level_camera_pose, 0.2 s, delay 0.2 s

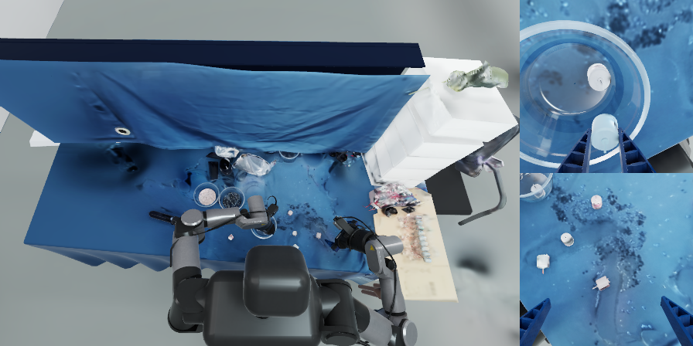R 337 1163 191, -37 87 34, 69 1 73, 101. L 25 1285 216, 13 99 -8, 85 -16 -50, 23. Camera 1363, 0 92 38, 100 0 0
R584791298463587534569501573101 L506821304513599492585484450023

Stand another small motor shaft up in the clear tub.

L507827305513599492585485449012
